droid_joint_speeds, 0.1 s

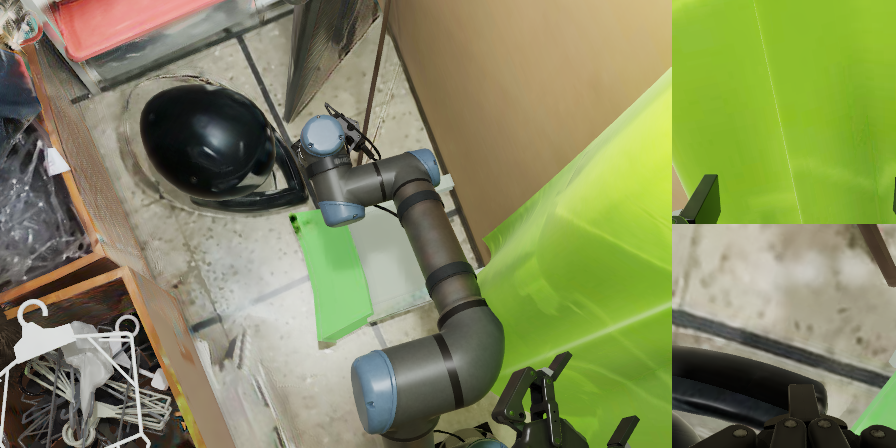R joints 83 -63 89 -121 -87 64, 678 -130 115, 9 4 -100, -95 -31 -10, 0. L joints -138 -84 -34 -82 77 13, 128 -240 942, 43 -84 -33, -90 -41 -15, 88. Camera 207 18 1808, 20 -9 -98, -39 -92 0

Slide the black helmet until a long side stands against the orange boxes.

[-0.04, 0.04, -0.02, -0.05, 0.05, -0.08, 1.00, 0.00, 0.00, 0.00, 0.00, 0.00, 0.00, 0.00]
